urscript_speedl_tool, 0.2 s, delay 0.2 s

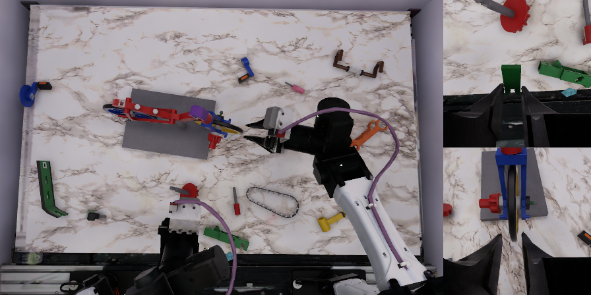R 73 695 97, -93 30 23, 24 -2 97, 25. L -83 715 -140, 1 87 48, 100 4 -8, 18. Camera 853, 1 100 8, 100 -1 0

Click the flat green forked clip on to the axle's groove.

speedl(in_tool([0.142, -0.001, -0.069, -0.09, -0.22, 0.15]), a=5) # right
rq_move(183) # right
speedl(in_tool([0.141, 0.047, -0.038, -0.01, 0.61, 0.24]), a=5) # left
rq_move(255) # left
